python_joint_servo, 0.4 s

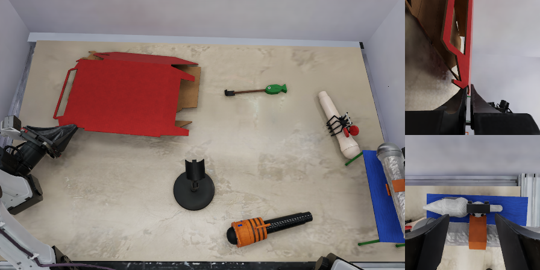R joints -28 74 70 -61 39 53, 211 -506 201, 0 -72 -69, -100 -2 1, 70. L joints 32 121 31 83 61 -87, 379 348 86, 87 -49 -5, 6 0 100, 3. Camera 13 10 862, 41 -3 -91, 0 -100 3
right.servo_j([-0.492, 1.292, 1.220, -1.063, 0.684, 0.917])
right.gripper.move(0.070)
left.servo_j([0.556, 2.105, 0.547, 1.440, 1.071, -1.516])
left.gripper.move(0.003)

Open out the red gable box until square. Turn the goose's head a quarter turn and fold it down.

right.servo_j([-0.376, 1.383, 1.504, -1.426, 0.685, 1.105])
left.servo_j([0.555, 2.105, 0.544, 1.447, 1.071, -1.517])
left.gripper.move(0.000)
